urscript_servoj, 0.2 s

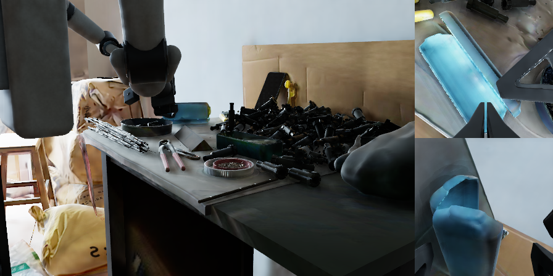R joints -5 -8 -64 -82 -99 13 -39, 423 288 65, 61 55 -57, 24 56 79, 75. L joints -26 70 -39 -75 48 -8 -68, 439 345 96, 25 -79 -56, -86 -45 24, 2. Camera -178 -750 210, 57 80 -20, 82 -58 0
servoj([-0.0898, -0.1390, -1.1110, -1.4255, -1.7252, 0.2267, -0.6800]) # right
rq_move(43) # right
servoj([-0.4549, 1.2298, -0.6847, -1.3063, 0.8438, -0.1342, -1.1941]) # left
rq_move(250) # left

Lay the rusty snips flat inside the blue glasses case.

servoj([-0.0886, -0.1135, -1.1204, -1.4686, -1.7259, 0.2375, -0.7022]) # right
rq_move(40) # right
servoj([-0.4779, 1.3046, -0.7174, -1.3688, 0.8834, -0.1135, -1.1608]) # left
rq_move(215) # left
